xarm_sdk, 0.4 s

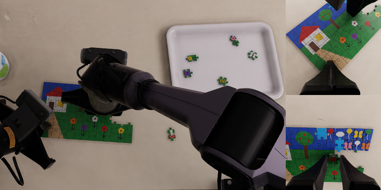R 196 13 25, 1 -1 -100, -2 -100 1, 23. L 150 136 15, 34 -41 -85, -74 -67 3, 0. Camera -6 4 836, 28 -9 -96, 2 -100 9
right.set_servo_cartesian([196.2, 13.5, 25.0, 179.7, -0.4, -1.2])
right.set_gripper_position(196)
left.set_servo_cartesian([150.1, 136.2, 15.2, 178.0, -31.7, -46.5])
left.set_gripper_position(0)

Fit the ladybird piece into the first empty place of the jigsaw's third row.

right.set_servo_cartesian([197.4, 7.5, 20.0, 179.7, -0.3, -2.6])
right.set_gripper_position(140)
left.set_servo_cartesian([146.0, 140.3, 11.4, 178.0, -30.2, -46.6])
